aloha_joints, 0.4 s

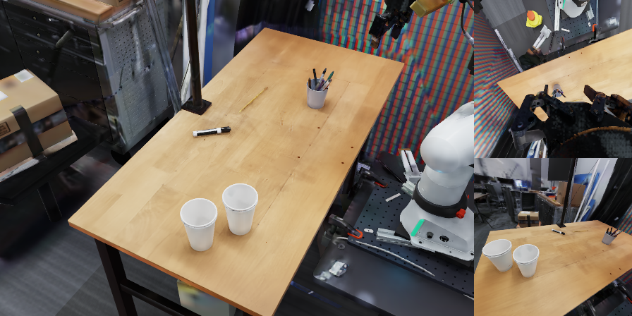R joints -14 -47 -15 -141 -8 102 -9, 288 -185 320, 13 0 -99, 25 97 3, 83. Camera -50 1011 989, 42 -60 -69, -82 -57 0
[-0.243, -0.821, -0.267, -2.458, -0.145, 1.775, -0.163, 0.99]

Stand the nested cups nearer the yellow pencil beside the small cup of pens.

[-0.232, -0.735, -0.167, -2.456, -0.085, 1.732, 0.010, 0.99]
